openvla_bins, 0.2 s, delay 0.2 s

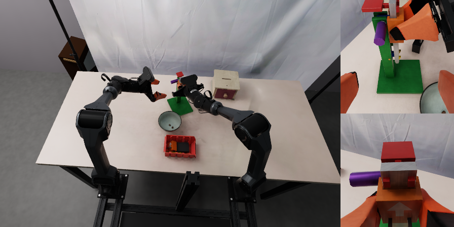R 64 -151 988, -34 -48 81, 93 -30 22, 39. L -52 -124 947, 79 1 61, 38 78 -50, 90. Camera 943, 2 -54 -84

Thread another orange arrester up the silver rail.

128 128 128 128 128 128 0 128 128 128 128 128 128 230
